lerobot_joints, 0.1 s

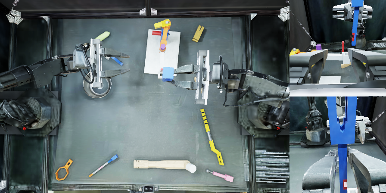R joints -26 -20 51 -39 -38 30, 102 -62 289, 6 100 -2, 100 -5 6, 12. L joints 40 -5 51 -132 59 153, 157 67 234, 0 -100 3, -100 0 -6, 35. Camera 1 -7 855, 8 2 -100, 0 -100 -2
{"right_j1.pos": -26.3, "right_j2.pos": -19.7, "right_j3.pos": 51.2, "right_j4.pos": -39.2, "right_j5.pos": -37.9, "right_j6.pos": 29.9, "right_grip.pos": 19, "left_j1.pos": 40.2, "left_j2.pos": -4.8, "left_j3.pos": 51.0, "left_j4.pos": -132.4, "left_j5.pos": 58.8, "left_j6.pos": 152.6, "left_grip.pos": 55}

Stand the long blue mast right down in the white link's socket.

{"right_j1.pos": -26.8, "right_j2.pos": -17.2, "right_j3.pos": 50.8, "right_j4.pos": -37.7, "right_j5.pos": -41.4, "right_j6.pos": 27.9, "right_grip.pos": 0, "left_j1.pos": 40.2, "left_j2.pos": -4.8, "left_j3.pos": 51.0, "left_j4.pos": -132.4, "left_j5.pos": 58.8, "left_j6.pos": 152.6, "left_grip.pos": 55}
